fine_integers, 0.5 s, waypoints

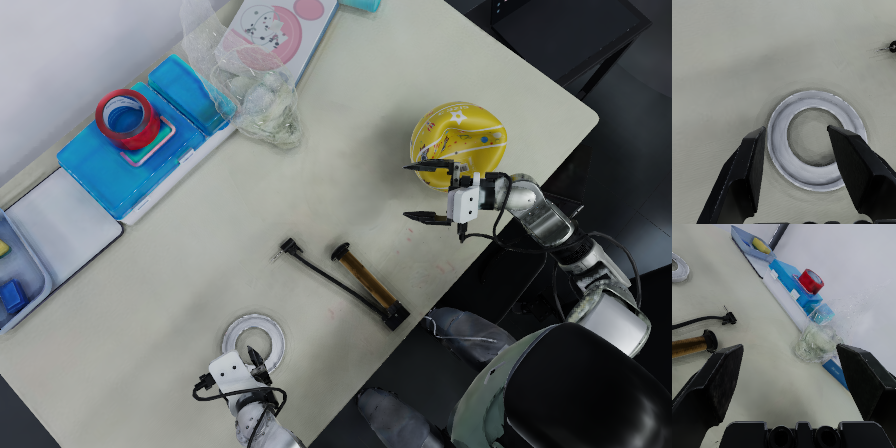R 316 -157 196, 79 57 -22, 58 -56 59, 73. L 347 227 76, 70 -20 -68, -26 -96 1, 46. Camera 189 139 977, 21 -21 -95, -72 -70 -1
31629,-15745,19645,19606,14585,19515,7281,34679,22730,7593,27546,-3658,11987,4597

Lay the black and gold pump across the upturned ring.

31622,-15782,19668,19626,14561,19499,7318,34669,23227,7620,27637,-3505,12071,4594
